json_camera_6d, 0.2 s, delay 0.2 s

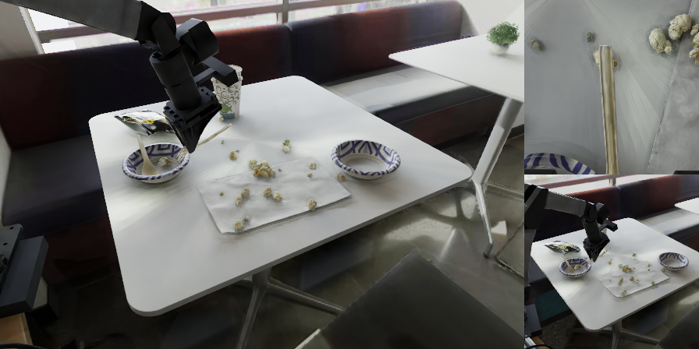R -158 -61 714, 23 64 73, 59 51 -63, 18. Camera 443, -2 -82 -58
{"arm": {"position": [-0.158, -0.061, 0.714], "rotation": [0.773, -0.579, 0.259, 0.590, 0.507, -0.629], "gripper": 0.018}}

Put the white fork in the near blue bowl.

{"arm": {"position": [-0.200, -0.064, 0.711], "rotation": [0.469, -0.773, 0.427, 0.865, 0.303, -0.400], "gripper": 0.012}}
